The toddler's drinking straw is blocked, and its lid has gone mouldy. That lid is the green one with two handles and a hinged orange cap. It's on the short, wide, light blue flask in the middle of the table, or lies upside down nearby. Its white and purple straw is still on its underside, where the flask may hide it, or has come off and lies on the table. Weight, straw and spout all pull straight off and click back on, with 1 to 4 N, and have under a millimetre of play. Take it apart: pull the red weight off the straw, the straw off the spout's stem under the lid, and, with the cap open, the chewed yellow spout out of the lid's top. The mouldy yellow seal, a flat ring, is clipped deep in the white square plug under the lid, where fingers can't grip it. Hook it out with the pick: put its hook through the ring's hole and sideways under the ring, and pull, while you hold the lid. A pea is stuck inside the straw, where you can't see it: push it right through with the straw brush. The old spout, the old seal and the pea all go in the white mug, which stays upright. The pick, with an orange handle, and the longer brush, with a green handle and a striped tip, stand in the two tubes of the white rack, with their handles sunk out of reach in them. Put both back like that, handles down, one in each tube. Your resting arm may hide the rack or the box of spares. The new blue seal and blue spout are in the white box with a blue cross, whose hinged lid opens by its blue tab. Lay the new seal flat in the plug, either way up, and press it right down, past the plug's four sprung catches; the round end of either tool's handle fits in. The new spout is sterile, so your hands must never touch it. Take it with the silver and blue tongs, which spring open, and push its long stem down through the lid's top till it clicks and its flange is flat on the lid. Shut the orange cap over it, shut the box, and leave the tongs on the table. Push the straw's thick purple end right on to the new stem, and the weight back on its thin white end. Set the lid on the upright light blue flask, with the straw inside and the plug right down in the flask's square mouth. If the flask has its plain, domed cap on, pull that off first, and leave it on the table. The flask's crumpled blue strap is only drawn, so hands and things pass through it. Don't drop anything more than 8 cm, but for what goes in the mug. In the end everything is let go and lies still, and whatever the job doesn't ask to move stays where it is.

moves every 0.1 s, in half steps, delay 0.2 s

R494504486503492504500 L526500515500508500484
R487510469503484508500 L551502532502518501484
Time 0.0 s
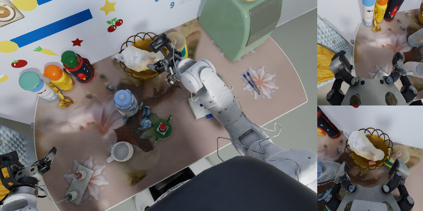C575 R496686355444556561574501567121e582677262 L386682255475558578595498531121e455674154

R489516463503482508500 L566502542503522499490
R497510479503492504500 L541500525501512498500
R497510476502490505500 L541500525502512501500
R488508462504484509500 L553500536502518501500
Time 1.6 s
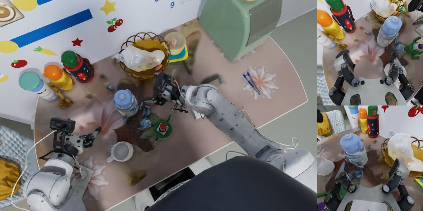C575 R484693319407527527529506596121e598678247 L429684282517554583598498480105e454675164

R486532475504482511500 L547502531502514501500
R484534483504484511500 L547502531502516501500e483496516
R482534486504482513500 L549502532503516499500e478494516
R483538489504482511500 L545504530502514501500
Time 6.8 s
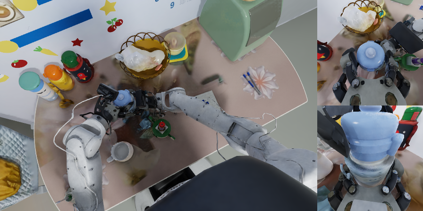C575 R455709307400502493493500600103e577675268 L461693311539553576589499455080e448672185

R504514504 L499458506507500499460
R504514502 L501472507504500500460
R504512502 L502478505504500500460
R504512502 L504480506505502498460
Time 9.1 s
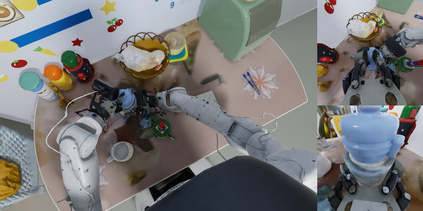C575 R456710309400504494494500600103e577675268 L461683312540548578589500454020e447671186

L499520493495498502540
L498518495495500502540
L498518495495500502532
L498516495495500502518
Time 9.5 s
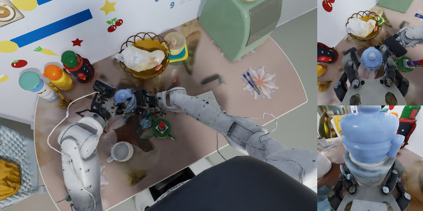C575 R456710308400504494494500600102e577675268 L461684312540549578589500455079e447672186

L498516495496500500507
L498516495
L498518495
L496518494
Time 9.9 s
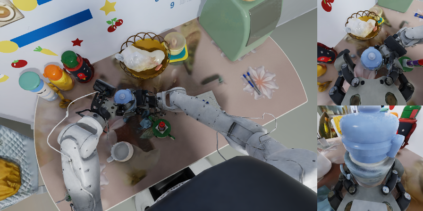C575 R456710308400504494494500600102e577675268 L461684312540549578589500454104e447672186

L496518494
L496518494
L496518494
L496518494
L497514496
L499508497
L499504497
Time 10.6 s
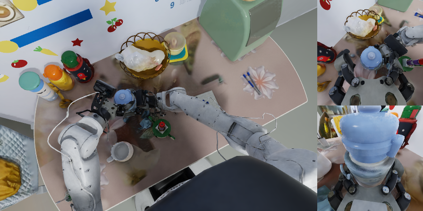C575 R456710308400504494494500600102e577675268 L461685312540550577589499454104e447672186

L500504500
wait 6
L502518501
L504530504
L507534504
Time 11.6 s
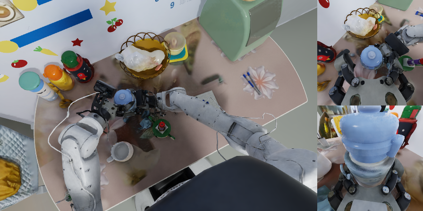C575 R456710308400504494494500600102e577675268 L461687312540550577589499455104e447672186

L505528503
L504524502
L504520500
L504516500
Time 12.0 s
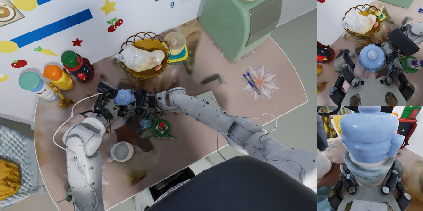C575 R456710308400504494494500600102e577675268 L461692313539550577589500455104e448672186

L504514500
L503514499
L503514499
L502514501
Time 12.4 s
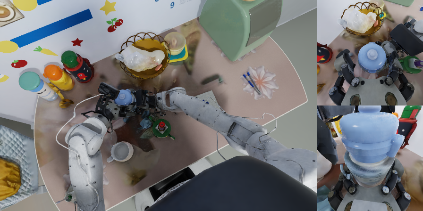C575 R456710308400504494494500600102e577675268 L461695313539550577589500455104e449672186

L503508499500500500460
L503502499500500500460
L503500499500500500464
L498500499500498500473
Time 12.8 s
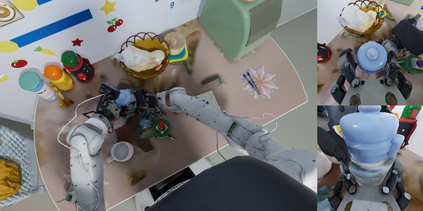C575 R456710308400504494494500600102e577675268 L462697313540550577589500454088e449672186

L498500499500498500473
L498502499500500500473
L500502500
L500500500
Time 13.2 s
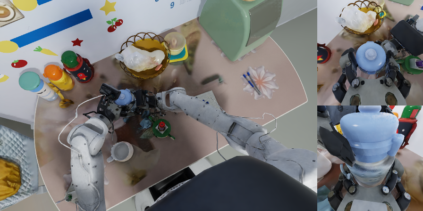C575 R456710308400504494494500600102e577675268 L462697313539550577589500455083e449672185

L498500499
hold
R500502500 L498496499
R499504502 L498490499
R499508502 L498486499
R500510504 L499482502
R502512505 L499480502
R501514507 L501476503
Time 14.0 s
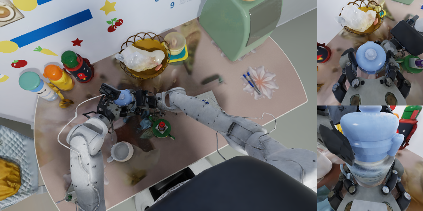C575 R455710308400502493493500600102e576675268 L462697313539552576589499455083e449672186

R503518508 L503470504
R504520511 L504466504
R505520512 L506468505
R508518511501502494490 L504480504
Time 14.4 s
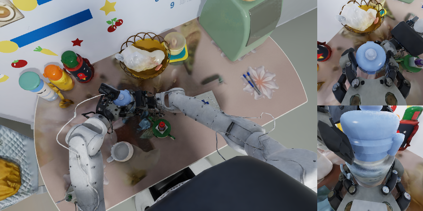C575 R455710307400501492492500600102e576675269 L461695312539553576589499455083e449672186

R508518511
R508518511
R508518511
R508518511
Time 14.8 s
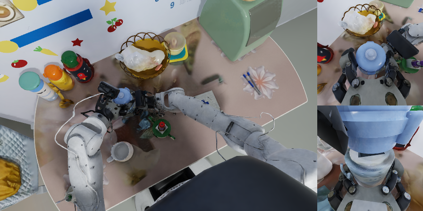C575 R454710307400501492492500600102e575675269 L462692313539550577589500455083e448672186

R508518511
R508516511
R509508509 L494478490
R510500507 L490456479
R512500508499504497518 L480448469
R507500508500504500518 L472456461
R504500506500502500516 L458484459
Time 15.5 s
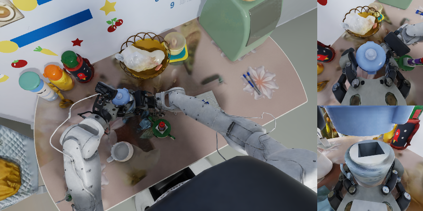C575 R455710307400503492492500600103e576675269 L461687310540550577589499454083e447672184

R502500505 L449504459499498502490
R526486511 L444524460
R549470514 L444530465
R545476514 L458528477
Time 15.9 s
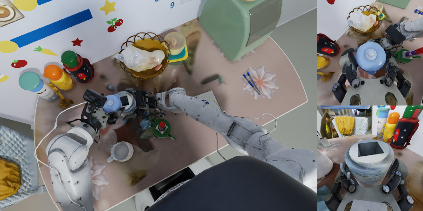C575 R456710307400503493493500600119e578675268 L452684302539551577589499455083e444672178

R544476511 L456530476
R554470509 L451534473498498499490
R546476515e553484507 L457530478e466484474
R550484507501506498460e557482502 L460530482e462480478
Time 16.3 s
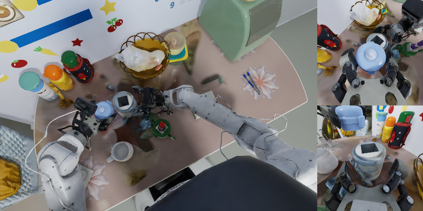C575 R465704309400503493493500600119e587674268 L443690297539550577589500455083e441671173

R562484502500508496460 L456536480
R561486504498508495460 L457534483
R563492505499510493460 L463528485
R569496501499514493460 L463528485e468478488
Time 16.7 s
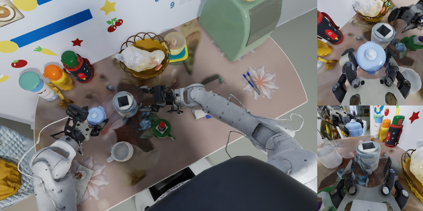C575 R476700310400505496496501600082e599671267 L435696293539551577590499456083e435668168

R577498499499514493472 L459528484497498501490e462474487
R551500497498508495488 L472522488
R549502496498510495500 L483514494
R562498493499516493500 L483514494
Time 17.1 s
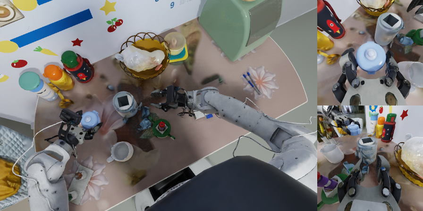C575 R488699309400509504504502600036e612665263 L428701290538551577590499456083e431665166

R575502489498518490500 L476518490e471478494
R547502490496510494500 L483512494e468476493
R539506475496512494500 L482516491
R546504463497518492500 L482520491
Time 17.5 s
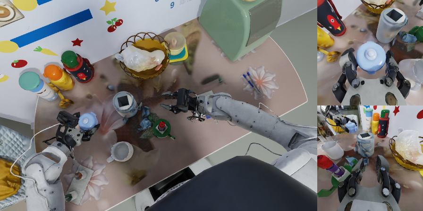C575 R500699308402513514514502599035e623658258 L424704289538551577590498456083e428663165

R551508447496518491500 L474524489497500501490
R543506441496518491500 L476522490e478480500
R537504436496518491500 L476520490e474476498
R533504430493516492500 L473524486
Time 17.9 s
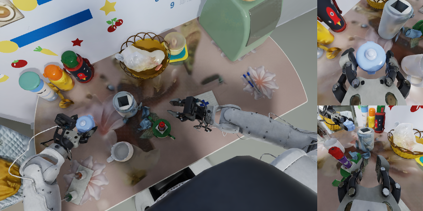C575 R508699301405518525526503596035e631651252 L421707287538552576590498456083e426661165

R524504449495510493500e519480458 L482518491
R521506450496512494500e515486454 L484514492
R523506446497518492500 L481514493497500501490e481482502
R525510428494518490500 L478518491e479478503
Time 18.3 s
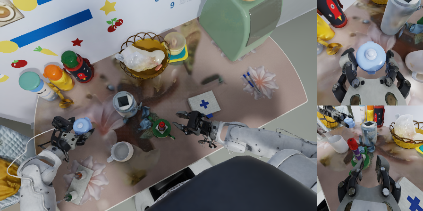C575 R514700289409524534536504593035e636645244 L417711285538552576590498456083e423658165

R516506450494512495500 L483512494
R510522454495514493500 L481516493
R511536452497522487500 L474520489
R510540440494522490500 L471524490e486484511
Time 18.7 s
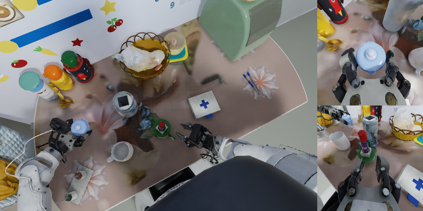C575 R517701278415529543546503589035e638643235 L413714284538553576590498456083e420656165

R503542454495518493500 L477526493e485484512
R501546471496516491500 L477528493
R497540483497514492500 L481526493
R496532489498512495500 L488520496
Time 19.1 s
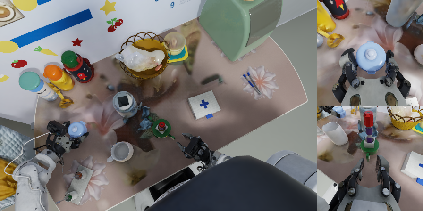C575 R519709269424536554558501582035e635647224 L408718282538553576590498456083e418654167

R498518495497506496500 L494510499
R502506501 L497512501e489488508
R502500505 L499516502e488486510
R502502505 L496520496
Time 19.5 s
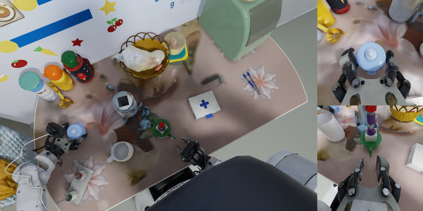C575 R518714266428539557563501578035e632650219 L406722281538553576590498456083e418654170

R502502505 L496516498
R503502504 L497512501
R503502504 L499512502
R503502504 L500514500
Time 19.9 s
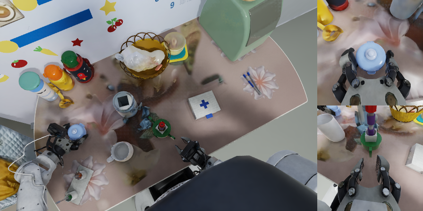C575 R518714266428539557563501578035e632650220 L406725281538553576590498456083e417652171

R503502504 L502510501e493490510
R503502504 L502504501500500500522e490488506
R503502504 L496502498499500502522
R503502504 L498502499500500500518
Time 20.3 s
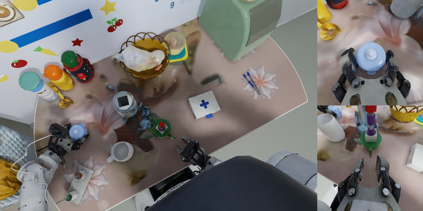C575 R518714266428539557563501578035e632650220 L406727281538553576590497456084e417652173

hold
hold
hold
hold
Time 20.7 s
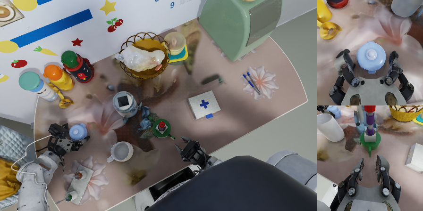C575 R518714267428539558563500578035e631650220 L406727281538553576590498457104e416652173

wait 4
R486506511
R476510517501502498500
R471508517
R482504509
R485504508498500499500
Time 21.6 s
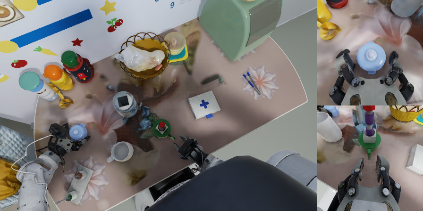C575 R516716269429540558563499577035e630653220 L406727281538553576590498456104e416652173

R485506508
R483502507
R486504506
R489504504
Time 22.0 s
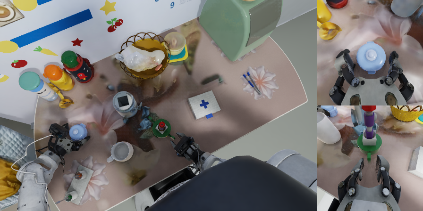C575 R513717271430541558564499577035e627656220 L406727281538553576590498456104e416652173

R489504504
R487504504
R490502502
R496500500499502502465
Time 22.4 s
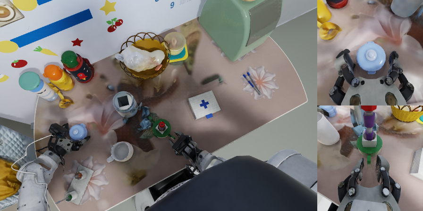C575 R511718273430541558564499577035e626658220 L406727281538553576590498456104e416652173

R497500496499500502465
R497500496499500502478
R497500496500500500492
R497500496500500500492
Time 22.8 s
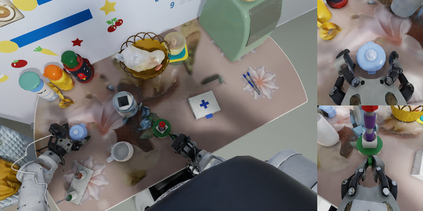C575 R511718273430541559564500577008e625659220 L406727281538553576590498456104e416652173

R497500496500500500492
hold
hold
hold
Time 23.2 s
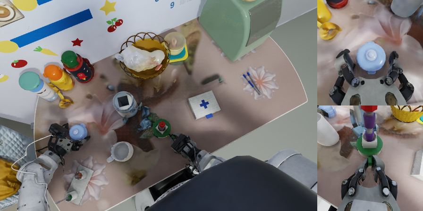C575 R511718273430541559564499577008e625659220 L406727281538553576590498456104e416651173

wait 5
R500474500 L490472484
R500448500 L482446469
R497442501503498504492 L477434461500498500500
R496454503 L486436461498498499500
R500476504 L494462477
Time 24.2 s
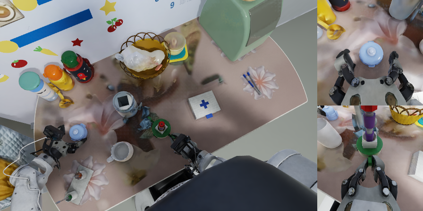C575 R510713273430541558564500577008e626658220 L403720277538553576590497457104e414648168

R492478507509496505492 L502462487494498495460
R484476510517490506492 L511448488487494487460e480460477
R470468514525486508492 L515432492482492482460e476452477
R462464517529482510492 L525436499479490480463
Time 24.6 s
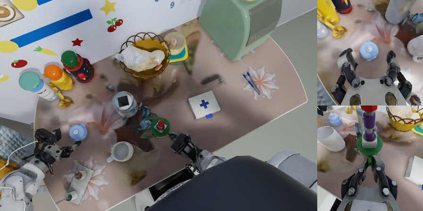C575 R509707273427537558562498578008e627657222 L403711272539554575591491459082e411643160

R460462518529480513492 L533436506478490478475
R460460518531482514492 L533436506478490478488
R460462518531482514492 L530434506478488478500
R460462518530482515492 L531434505476488477500
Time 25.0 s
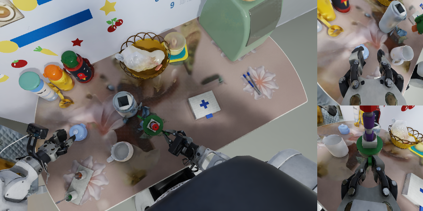C575 R501700276418520554552486584008e626660227 L408699272542559569591470470036e407635157

R461460520530482515492 L529434504475490478500
R459460519531482514492 L529434504477490479500
R458458521533482514492 L530432506478488478500
R459458519532482516492 L531434505476488477500
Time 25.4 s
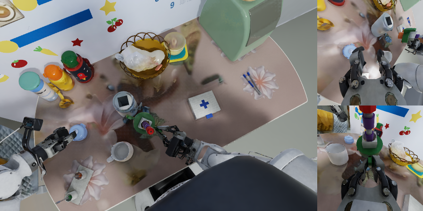C575 R493693279411500545543473586008e622664233 L415687272547564561586450486035e405631158

R458458521531484518492 L531434505476490477500
R458458521529484517492 L532432507477490479500
R458458521529484517492 L530434506477490479500
R458456521531486518492 L532432507476490477500e497498528
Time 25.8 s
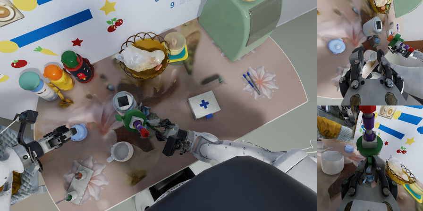C575 R485685282407481531536459584008e615669241 L421674272553566553576435505035e404628162

R456456520531486518492 L532434507475488478500e496496529
R454456519531486518492 L532434507475488478500
R456454520531486518492 L533434506475488478500
R456454520531486518492 L530436506475488478500
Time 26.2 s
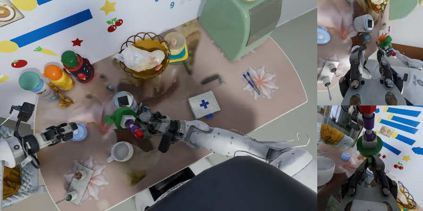C575 R476677285408465514533445577008e606674249 L428662273560566545563426524035e403627167

R456454520531488518492 L530438506475488478500
R454454519531488518492 L530438506475488478500
R454452519531488518492 L532438507475488478500e494464526
R453450521533488519492 L532438507474488480500e495458524
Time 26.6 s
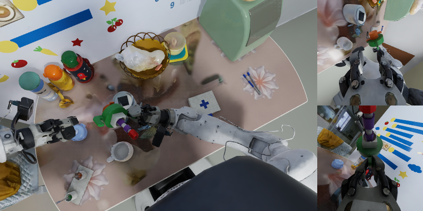C575 R468669287412452496533433567008e593677258 L435649274566564539547424544035e402624173

R472468515519494512492 L514466503484494492500
R488486510505498503492 L504488502
hold
hold
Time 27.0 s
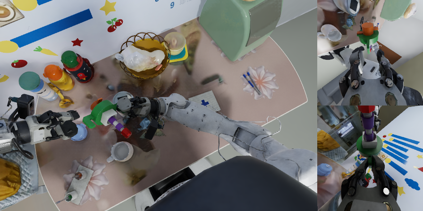C575 R461662290418446482536426557008e581676265 L440640275571562534536426557035e402619178

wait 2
L512514499501498498500
L520526501502496496500
L515522497
L513516500499498497500e496492489
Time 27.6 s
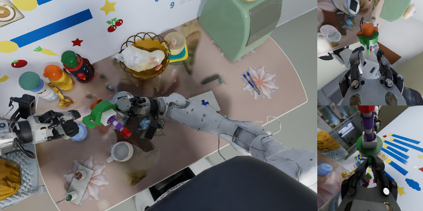C575 R461662290418446481535426557008e581676266 L441641275571561535535426557035e402619177

L516514504e497486492
L513518502
L513512502
L512508504
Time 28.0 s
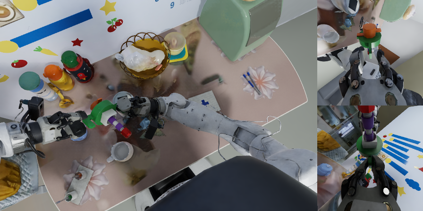C575 R461662290418446481535426557008e581676266 L444645276571560536533425558035e402619176

L514508503
L512508504
L512508504e496488498
L512508504e496486498
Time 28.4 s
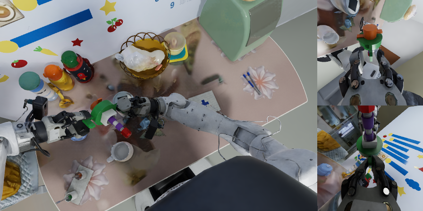C575 R461662290418446481535426557008e581676266 L446647277571560536534425558035e402620176

L503506499500500500466
L501500498501500498466
L499500497500500500479
L500500500500500500493
